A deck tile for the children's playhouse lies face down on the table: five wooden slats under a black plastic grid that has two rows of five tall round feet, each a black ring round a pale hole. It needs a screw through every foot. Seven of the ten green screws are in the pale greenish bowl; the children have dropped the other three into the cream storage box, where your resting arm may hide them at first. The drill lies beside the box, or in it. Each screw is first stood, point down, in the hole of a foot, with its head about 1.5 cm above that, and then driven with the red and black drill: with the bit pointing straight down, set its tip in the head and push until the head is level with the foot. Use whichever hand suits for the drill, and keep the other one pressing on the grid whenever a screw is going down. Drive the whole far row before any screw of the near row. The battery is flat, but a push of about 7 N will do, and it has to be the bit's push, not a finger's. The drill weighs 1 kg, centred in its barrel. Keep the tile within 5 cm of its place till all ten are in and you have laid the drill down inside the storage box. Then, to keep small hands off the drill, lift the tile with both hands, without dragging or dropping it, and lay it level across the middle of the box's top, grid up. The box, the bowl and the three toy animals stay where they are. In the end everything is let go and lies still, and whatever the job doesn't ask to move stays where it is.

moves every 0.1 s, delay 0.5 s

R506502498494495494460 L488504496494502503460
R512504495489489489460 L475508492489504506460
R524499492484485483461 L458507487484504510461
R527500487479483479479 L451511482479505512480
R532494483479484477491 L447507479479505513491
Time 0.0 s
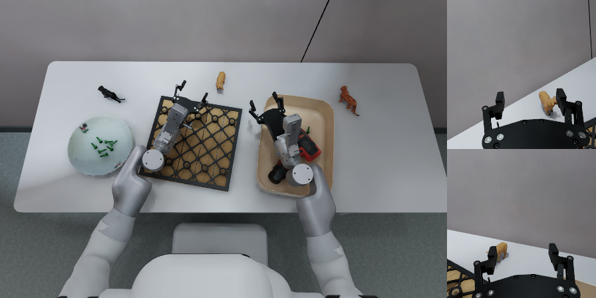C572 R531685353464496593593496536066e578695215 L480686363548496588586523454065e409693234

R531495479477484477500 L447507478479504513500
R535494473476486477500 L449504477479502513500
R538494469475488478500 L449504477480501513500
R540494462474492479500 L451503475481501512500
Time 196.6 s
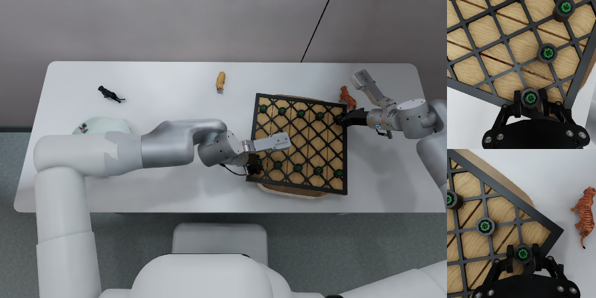C572 R596699342475586545587500549026e619622236 L529701305548587512525500403026e420628288

hold
hold
hold
R500501499500500500521 L499501501500500500520
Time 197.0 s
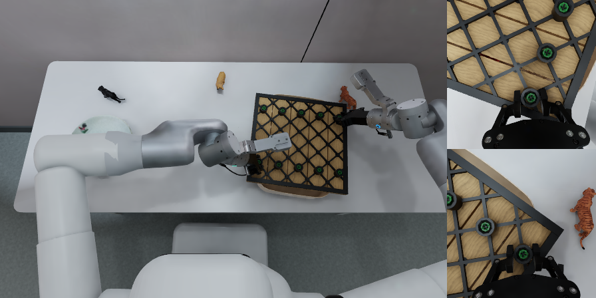C572 R597699342475586545587500549026e619622236 L529701305548587512525500403026e421628288

R500501499500500500521 L499501501500500500520
R500501499500500500518 L499501501500500500517
R499504497499500500505 L499501501500500500505
R499504497
R499503497
R499502498
R500493498 L499492500
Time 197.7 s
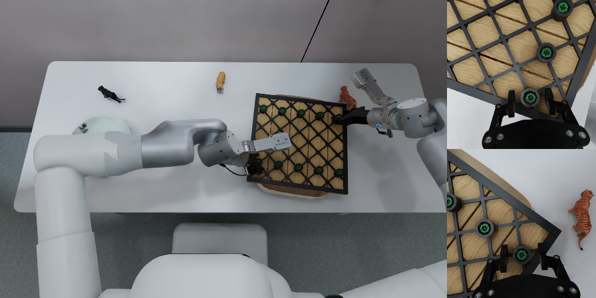C572 R597698343476586545587499548045e619622236 L529701305548587512524500403044e420628288

R500485497 L498484500
R503474495 L494473499
R505468491 L489467498
R509467487 L483468497e483472492
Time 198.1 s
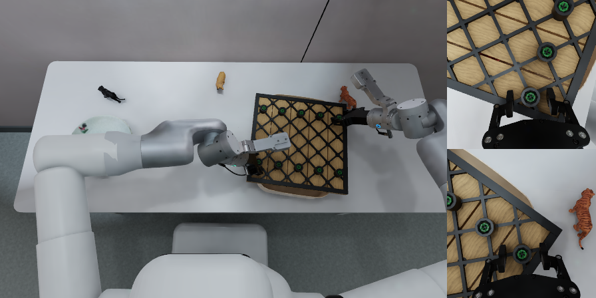C572 R597699342476586544588500548046e619622235 L529701305548587512525499403045e420627288

R510470483 L479471496e479470489
R509478484 L478479497
R507484487 L481485497
R504491493 L490493497
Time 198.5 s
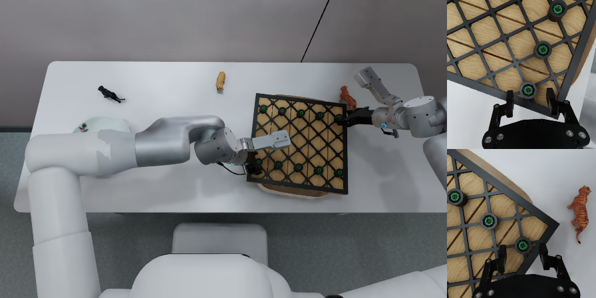C572 R599690338476587544588500548046e620622230 L525691304548587511525498403045e416622286

R501495499 L497496499e498493498
R499498500 Le501494499
hold
hold
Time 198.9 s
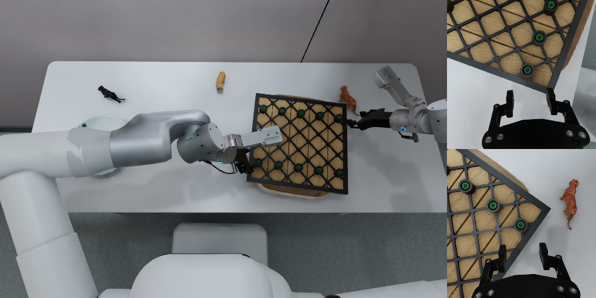C572 R602683332476586544588500548046e622622224 L518684303548587512525499403045e410615284

hold
hold
hold
hold
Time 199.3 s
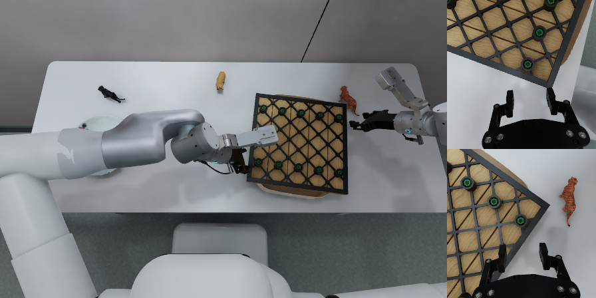C572 R602682332476586544588500548046e622623223 L517683303548587512525500403045e408614283

hold
hold
hold
hold
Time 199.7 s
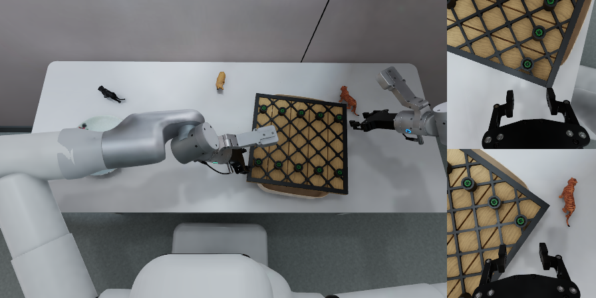C572 R602682332476586545588500548046e622623223 L517683302548587512525500403045e408614283

hold
hold
hold
hold
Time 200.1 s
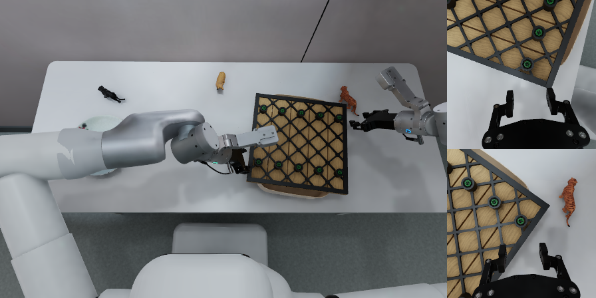C572 R602682332476586545588500548046e622623223 L517683302548587512525500403045e408614283

hold
hold
hold
hold
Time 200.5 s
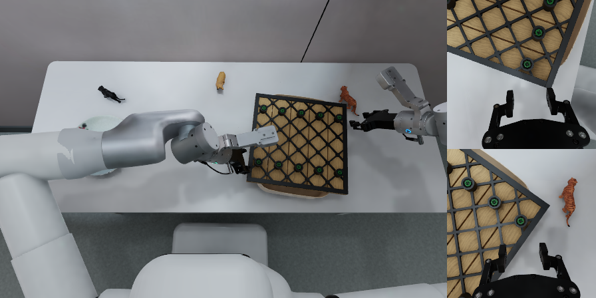C572 R602682332476586545588500548046e622623223 L517683302548587512525500403045e408614283

done
